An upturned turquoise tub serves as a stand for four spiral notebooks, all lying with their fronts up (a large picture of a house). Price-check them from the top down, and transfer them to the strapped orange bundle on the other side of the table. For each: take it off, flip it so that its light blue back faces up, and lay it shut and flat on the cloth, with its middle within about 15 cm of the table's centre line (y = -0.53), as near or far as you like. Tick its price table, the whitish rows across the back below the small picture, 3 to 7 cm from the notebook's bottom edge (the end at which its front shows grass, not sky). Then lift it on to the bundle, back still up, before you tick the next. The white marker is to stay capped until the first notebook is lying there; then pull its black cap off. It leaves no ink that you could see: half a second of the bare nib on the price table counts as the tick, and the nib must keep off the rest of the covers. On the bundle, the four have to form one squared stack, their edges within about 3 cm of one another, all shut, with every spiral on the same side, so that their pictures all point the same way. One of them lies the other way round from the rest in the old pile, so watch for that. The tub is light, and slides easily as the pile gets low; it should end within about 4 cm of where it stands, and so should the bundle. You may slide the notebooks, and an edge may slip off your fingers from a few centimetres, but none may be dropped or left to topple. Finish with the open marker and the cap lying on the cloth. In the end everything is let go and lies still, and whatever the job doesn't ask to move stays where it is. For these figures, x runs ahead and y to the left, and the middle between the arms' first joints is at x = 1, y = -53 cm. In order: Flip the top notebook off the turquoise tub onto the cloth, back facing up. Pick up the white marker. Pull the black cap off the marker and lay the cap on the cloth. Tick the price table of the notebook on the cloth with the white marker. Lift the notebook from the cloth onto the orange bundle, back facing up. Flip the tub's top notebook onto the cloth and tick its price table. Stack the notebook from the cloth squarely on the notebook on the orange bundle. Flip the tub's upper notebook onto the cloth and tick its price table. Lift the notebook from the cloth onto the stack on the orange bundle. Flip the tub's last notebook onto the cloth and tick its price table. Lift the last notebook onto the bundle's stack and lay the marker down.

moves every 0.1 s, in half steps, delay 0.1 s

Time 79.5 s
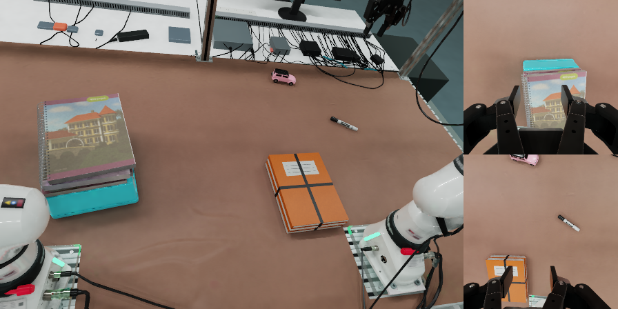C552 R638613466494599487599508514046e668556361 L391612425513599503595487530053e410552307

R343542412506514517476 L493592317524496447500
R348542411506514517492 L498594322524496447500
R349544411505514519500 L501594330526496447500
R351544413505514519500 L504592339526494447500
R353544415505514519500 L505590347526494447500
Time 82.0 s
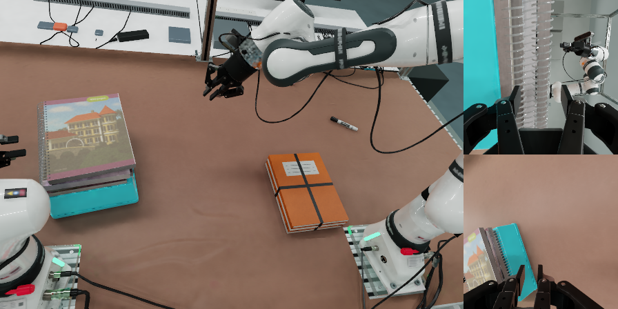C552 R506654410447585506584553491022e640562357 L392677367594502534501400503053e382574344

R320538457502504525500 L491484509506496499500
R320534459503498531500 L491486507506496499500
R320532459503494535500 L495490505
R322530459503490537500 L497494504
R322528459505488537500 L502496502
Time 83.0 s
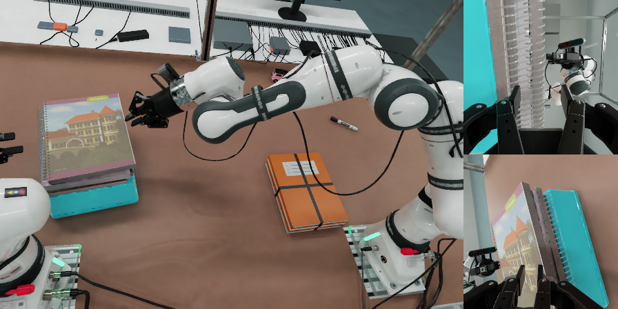C552 R456668391424565502565576496022e611592364 L391675369594500535500400500053e381574344

R455496503506498503500
R471492504
R481492505
R487492506
R489494504
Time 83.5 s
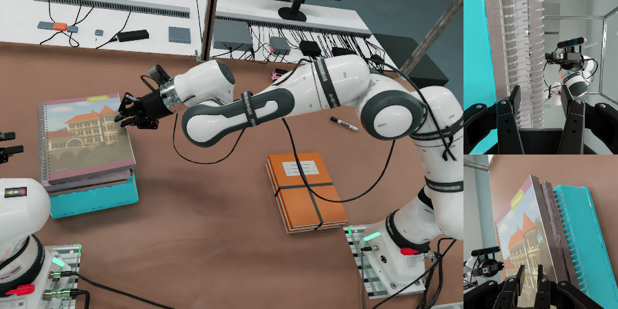C552 R450668390423563503563578497022e606598363 L391675369594500535500400500053e381574343

R489496504
R490496502
R490498502
R492498501
R496500499
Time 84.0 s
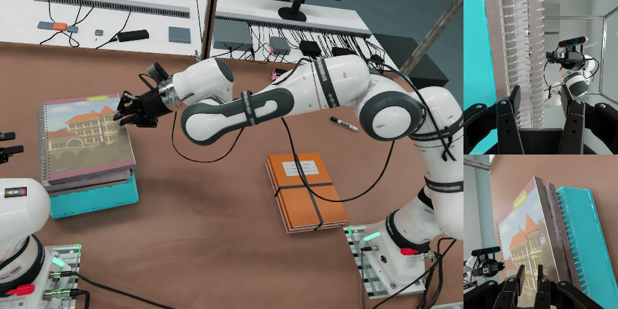C552 R449668391423563503563577499022e606599363 L391675369594500535500400500053e381574343

hold
hold
hold
hold
hold
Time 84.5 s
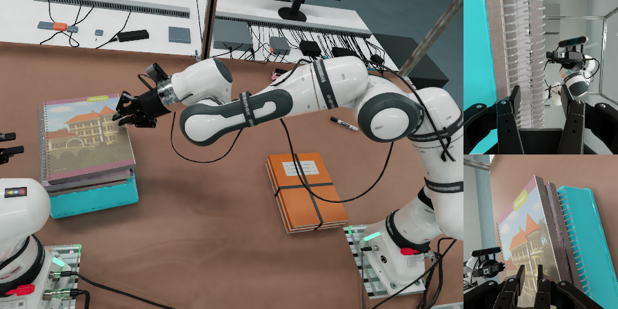C552 R449668391423563503563577498022e606600363 L391675368594500535500400500053e381574343

R502504500
R502508500
R502512500
R502516500
R500518500
R500518500
R500516502
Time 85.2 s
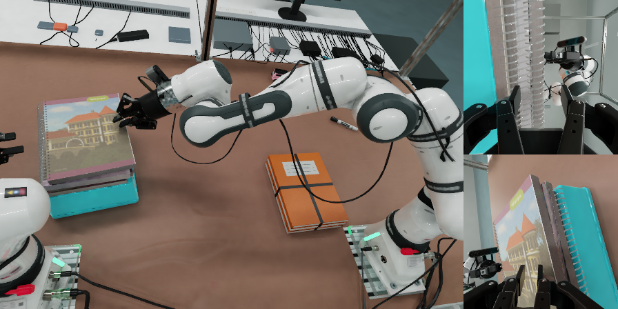C552 R449670391423564503564577498022e605600363 L391675368594500535500400500053e381573343

R498516502
R498514502
R497514504
R497514504
R500500500500500500500
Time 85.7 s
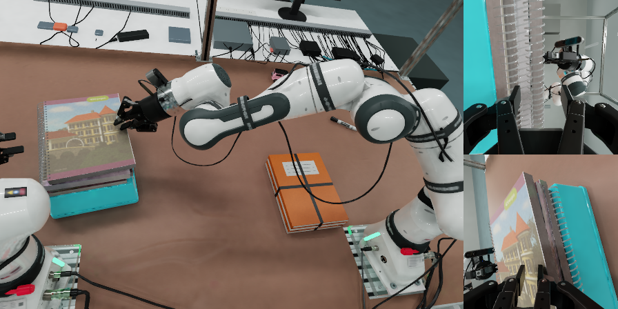C552 R449672391424564503564576497022e605601363 L391675368594500535500400500053e381573343

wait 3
L502500502
R502498500 L504502503
R510494503 L517504511
R517488507 L528504516
R536488514 L538504520
R555488522500500502500 L541502522
R565494522 L535500521
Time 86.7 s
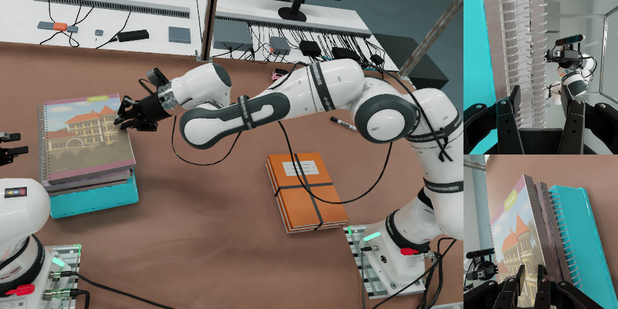C552 R450672393423564503564577497022e606601364 L395676369594500534500400500053e382573343

R573500515 L529498521
R564510503 L519498519
R554514492 L514500516
R535512483 L508500515
R519508479 L506502513
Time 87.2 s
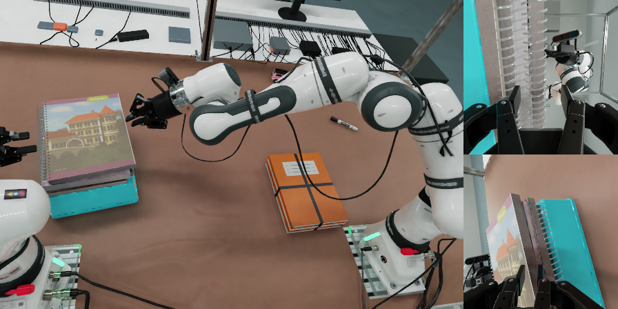C552 R457676397423564504564577495022e609598368 L399675370594500534500400500053e384571342

R506500477 L504502513
R493496477 L504502513
R487494476 L504502515
R481494481 L504502515
R480496487 L504502513
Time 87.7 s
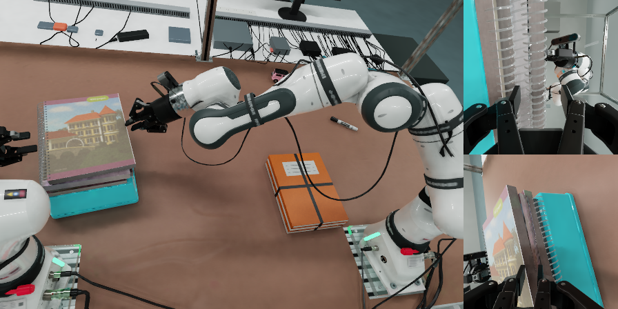C552 R455676393423564503564577497022e608599367 L399676371594500535500400500053e384571342

R479498491 L504502511
R479500493 L505502509
R477502494 L505502509
R477502494 L505502509
R475502492 L505500507
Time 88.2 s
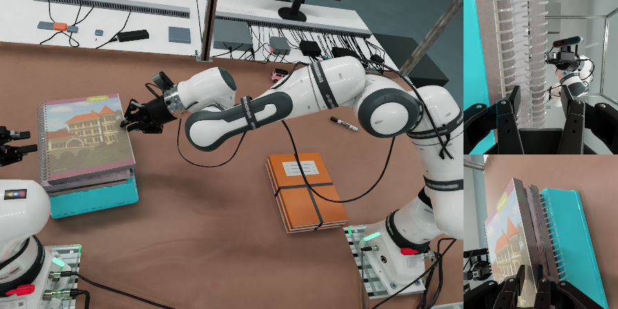C552 R453675392424565503565576499022e607600365 L399676371594500535500400500053e384571342

R469502489 L505500507
R466502487497502506500 L505500507
R462504484497502506500 L505500505
R460504482497502506500 L505500505
R461506480 L505500505
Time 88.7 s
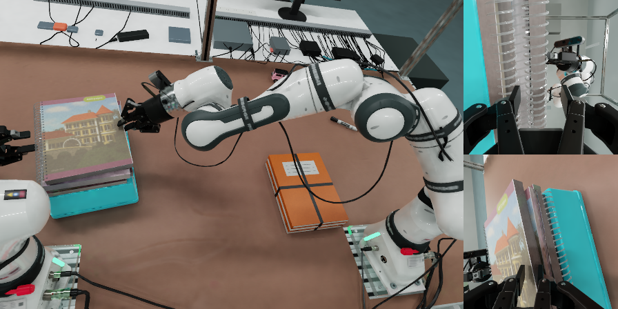C552 R450675392424565504565576499022e605602363 L399676372594500535500400500053e385571342

R461506478 L506500503
R461508476 L506500503
R461508476 L506500503
R461508476 L506500503
R461510474 L506498503
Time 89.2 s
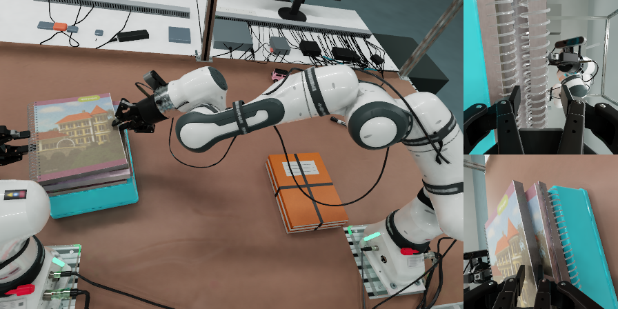C552 R447675392424565504565576499022e603605361 L399676372593501536500400500053e385571342

R461510474 L506498503
R461510474 L506498501
R462512472 L506498501
R462512472 L508498501
R465512475 L508498501
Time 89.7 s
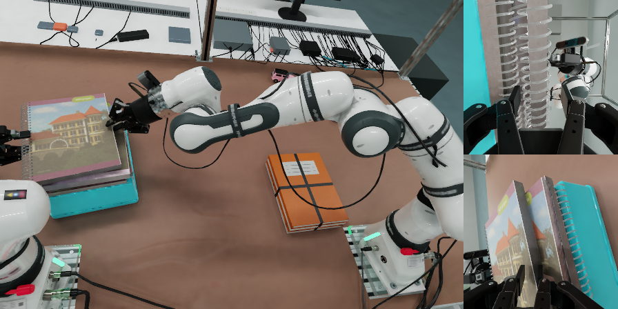C552 R443675390424564504564576498022e600610359 L399676372593501536501400500053e385571342

R467512475 L508498501
R473514478 L508498501
R479514479 L508498501
R483512479 L508498501
R487512482 L508498501
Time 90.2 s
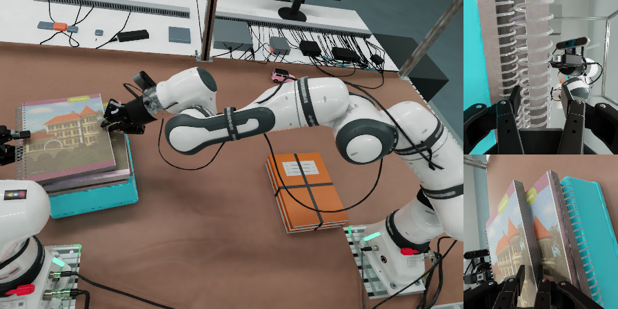C552 R440675389423564504564577498022e599613358 L398676372593501536501400500053e385571342

R489514482 L508498501
R489514482 L508498501
R489512482 L508498501
R489512482 L508498501
R489512482 L508498501
R489512482 L508498501
R492512483 L508498501
R496512485 L506498501
R517512492 L504500501500502498460
R536512499 L502502502500502498460
R569506512496500499500 L500504502500502498460
